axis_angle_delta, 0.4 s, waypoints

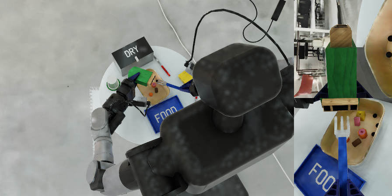R 250 -71 156, 39 61 -69, 59 -74 -32, 11. L 396 61 123, 44 -85 -30, -30 17 -94, 24. Camera -32 246 1377, 25 -13 -96, -47 -89 0

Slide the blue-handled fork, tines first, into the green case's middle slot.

right position: 0.6 0.7 -0.2; rotation: -0.04 0.76 0.65 0.2; gripper: 0.0
left position: 0.0 0.0 -0.1; rotation: -0.91 -0.36 -0.19 0.2; gripper: 0.0
